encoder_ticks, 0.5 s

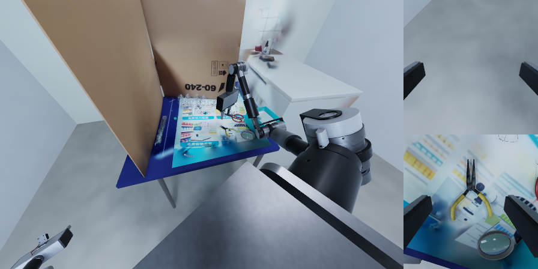R joints 140 -52 -84 -78 26 133 -19, 549 -625 123, 0 -1 -100, 5 -100 1, 60. L joints -82 -88 102 -101 14 47 -17, 647 416 -130, 74 1 -67, 0 -100 -2, 82. Torso joints 454. Base. Head -40 45. Camera 125 -52 657, 53 -46 -72, -65 -76 0
3640,1459,1088,1155,2340,3557,1829,60,1115,1041,3212,899,2207,2579,1856,82,454,0,0,2048,1593,2559

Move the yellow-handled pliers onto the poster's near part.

3561,1453,1107,1154,2348,3490,1834,41,1115,1041,3212,899,2207,2579,1856,82,454,0,0,2048,1594,2559
